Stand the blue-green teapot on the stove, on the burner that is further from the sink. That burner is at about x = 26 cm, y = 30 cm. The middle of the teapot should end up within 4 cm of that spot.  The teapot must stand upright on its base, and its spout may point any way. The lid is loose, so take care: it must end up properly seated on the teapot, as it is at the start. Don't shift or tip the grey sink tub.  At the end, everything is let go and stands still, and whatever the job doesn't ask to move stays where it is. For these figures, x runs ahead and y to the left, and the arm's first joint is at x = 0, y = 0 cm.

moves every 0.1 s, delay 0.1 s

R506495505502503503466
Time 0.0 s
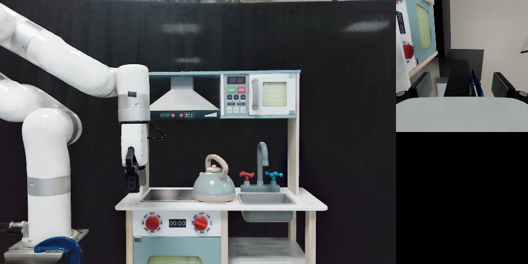C502 R465540466502600498500502600089e363446468

R512491510503507505466
R521484516505511508474
R527481520507514511492
R538476525509517514500
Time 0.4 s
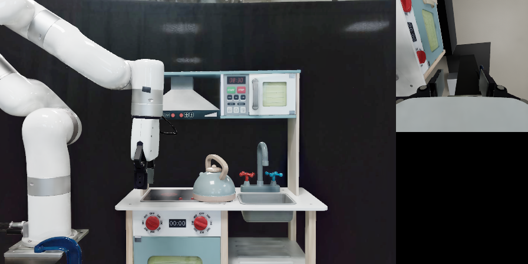C502 R471536472493600505514496599056e375437467

R544475528510520516500
R549475529511521516500
R550476528511521516500
R550478528510521515500
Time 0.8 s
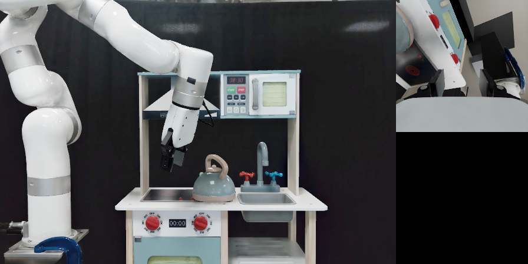C502 R487526484474593525545489588055e404427467

R550479529510521515500
R549482531511521516500
R550484531511521515500
R543490529509518513500
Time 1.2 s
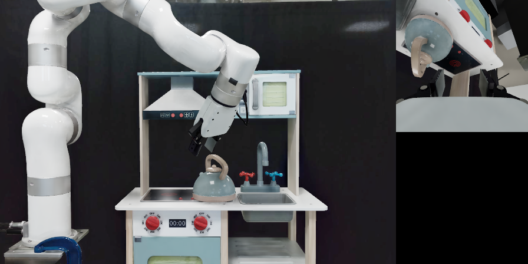C502 R507517498465579550574491567055e429428466

R536493528507516512500
R523500524506512509500
R513504521505508506500
R504506514503506505500
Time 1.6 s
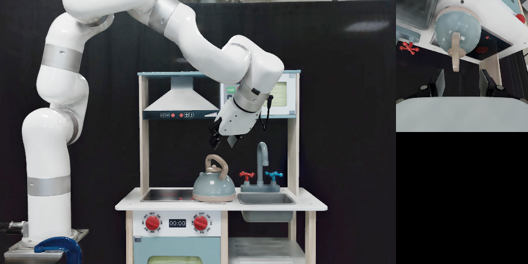C502 R519515509466567566588497548055e442432466

R500506509502504503500
R499503504
R498502501
hold
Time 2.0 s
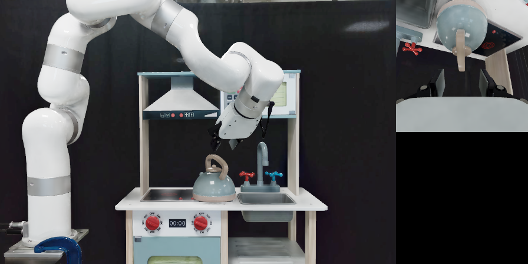C502 R520516512467564569590500544055e443432466

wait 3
R496505506
R491509512
R487514517500498501500
R488517519
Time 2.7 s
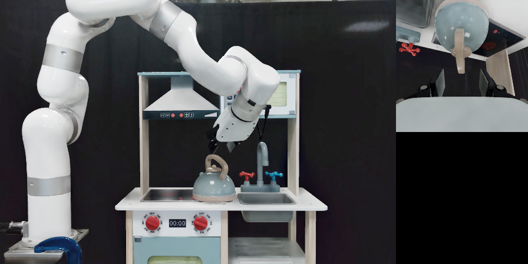C502 R518519516467565569590499544055e443432467

R490516517
R490513513
R494508508
R496505506
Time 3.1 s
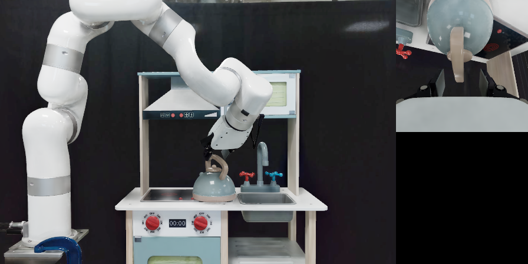C502 R514525522466564568589500545055e443432468

R499502503500500500460
R499501501500500500460
R499501500500500500460
R499500500500500500474
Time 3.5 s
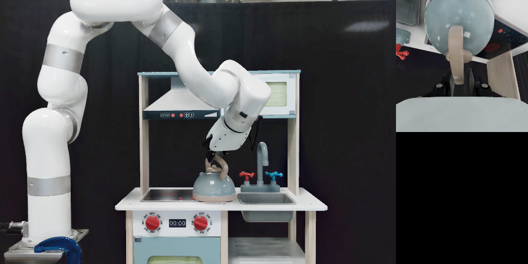C502 R514526523466564568589500545020e443432469

R500500500500500500486
R500500500500500500486
R500500500500500500486
R500494500
R500487500
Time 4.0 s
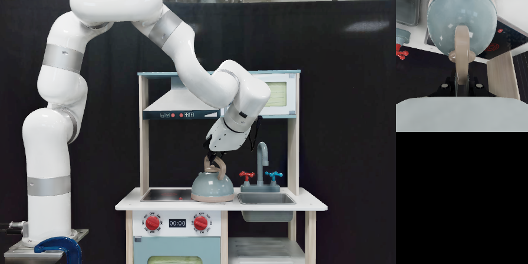C502 R513525523466564568589500545014e442432469

R501481500
R502479500
R502487499
R502495499
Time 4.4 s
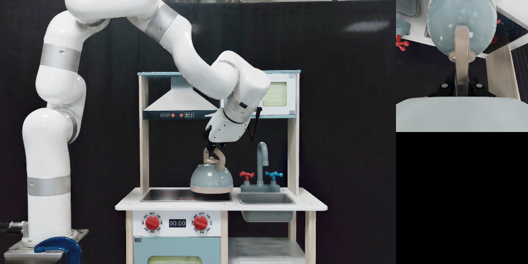C502 R513519523466564568589500545014e440431469

hold
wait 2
R492500503
R484500507
R472500514
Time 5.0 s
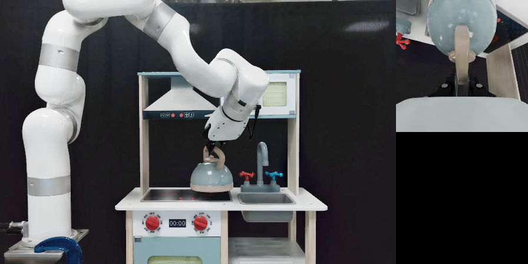C502 R512518524466564569590500544014e437430469

R464500519
R455500522
R451500523
R453502522
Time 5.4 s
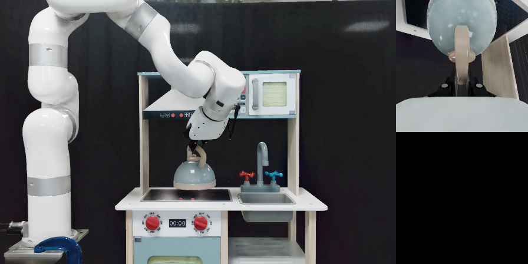C502 R497518531467564569590500544014e426427469

R456505520
R467512514
R477516509
R488515504
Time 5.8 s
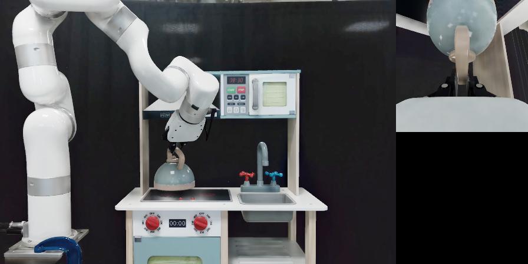C502 R482521539466564569590499544014e415426469

R494512502
R498508501
R498505501
R500503501
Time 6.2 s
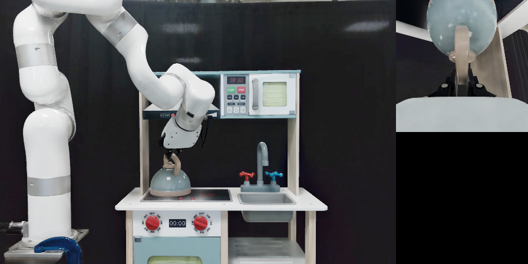C502 R480525539466564569589500545014e416426469

R500502500
hold
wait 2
R499500500500500500540
R499500500500500500540
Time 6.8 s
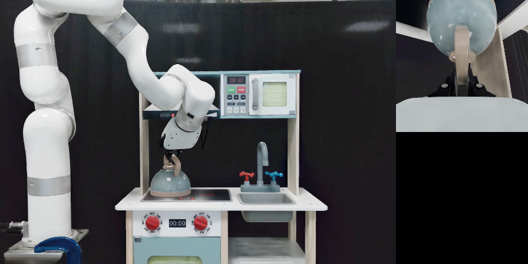C502 R480526540466564568589500545017e416426470

R500500500500500500535
R500500500500500500516
hold
hold
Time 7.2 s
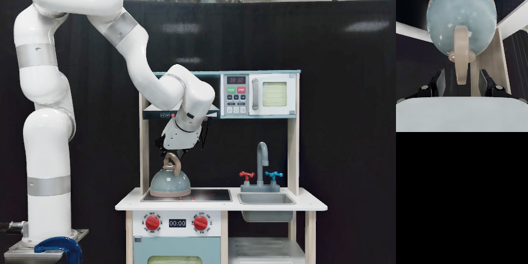C502 R480526540466564568589500545054e416426469

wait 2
R504493493
R508486485
R515476475
R518470470
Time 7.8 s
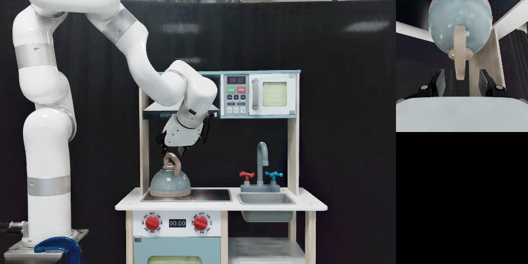C502 R481522535465564568589501546054e415426469

R518472473
R515478479
R508489489
R504496496
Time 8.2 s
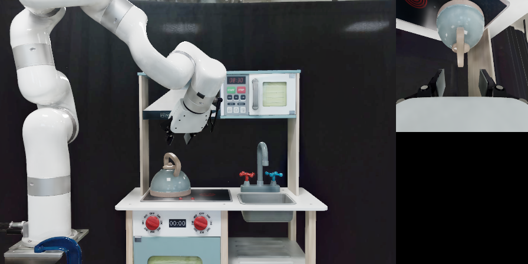C502 R487512526466564568589500545054e413426468

hold
hold
hold
hold
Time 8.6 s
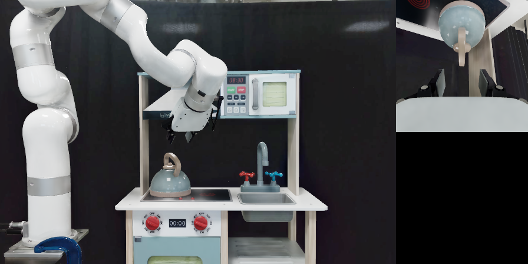C502 R487512525466564568589500545054e413426468

hold
hold
hold
hold
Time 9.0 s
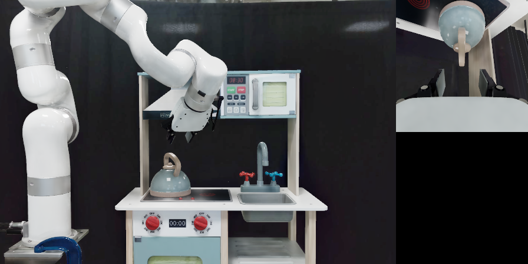C502 R487512525466564568589500545054e413426468

hold
hold
hold
hold
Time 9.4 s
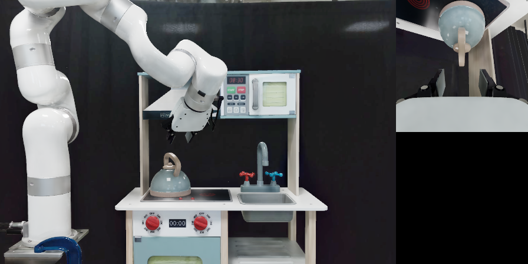C502 R487512525466564568589500545054e413426468

done
